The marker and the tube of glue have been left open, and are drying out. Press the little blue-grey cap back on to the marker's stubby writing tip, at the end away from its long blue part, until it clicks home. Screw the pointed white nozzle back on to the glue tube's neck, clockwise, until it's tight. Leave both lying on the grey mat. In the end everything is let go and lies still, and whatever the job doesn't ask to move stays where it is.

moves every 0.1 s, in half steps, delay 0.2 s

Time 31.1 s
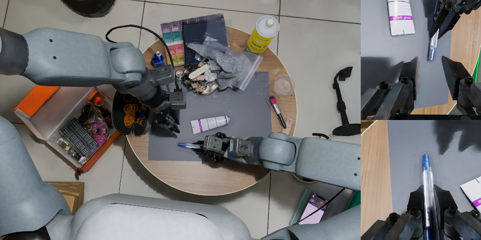C580 R506763274430570512516499599013e621648245 L497747287538584461502457410029e410614298

L507496495
L505496496
L504498499
hold
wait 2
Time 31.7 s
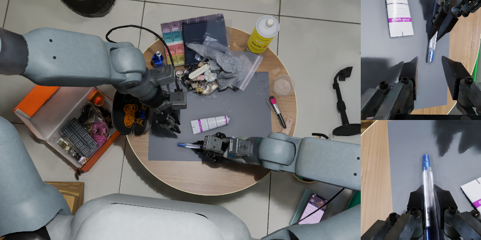C580 R506763274430570512516499599013e621648246 L498746286539583460502456410029e409614298

hold
R502502499498500501517 L503500503502500499500
R500500500498500501517 L506498506503498497500
R500500500499500498515 L509498507505496496500
R500498500500500500505 L509500507505496496500
R506488500 L508500504505498496500
R515480501 L505500502505496496500
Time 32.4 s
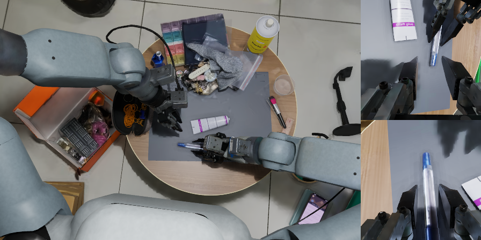C580 R506764273430571511516500599028e621647245 L499746288541583463502459409029e409614298

R517476500499498498500 L504500499
R517476500 L504500499504498499500
R520478502500488494500 L506500504505496496500
R523480500499476490500 L509500501505496496500
